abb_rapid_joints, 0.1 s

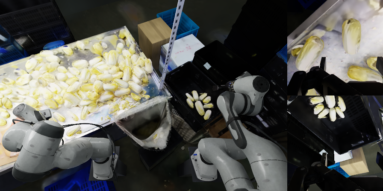R joints -3 -62 -7 -160 -3 127 -6, 355 -419 392, 49 1 -87, 1 100 1, 88. L joints -1 -18 69 -149 26 140 61, 182 752 134, 1 0 -100, 24 97 0, 88. Camera -174 44 1228, 50 3 -87, 1 -100 -3
T_ROB_R: MoveAbsJ [-3.1,-62.2,-7.3,-160.1,-2.8,126.9,-5.5], vmax, fine, tool0;
T_ROB_R: g_MoveTo 87.6;
T_ROB_L: MoveAbsJ [-1.3,-18.0,69.0,-149.1,25.6,139.5,61.5], vmax, fine, tool0;
T_ROB_L: g_MoveTo 87.6;

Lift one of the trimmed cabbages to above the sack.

T_ROB_L: MoveAbsJ [-4.0,-15.7,72.4,-148.1,23.6,140.5,63.6], vmax, fine, tool0;
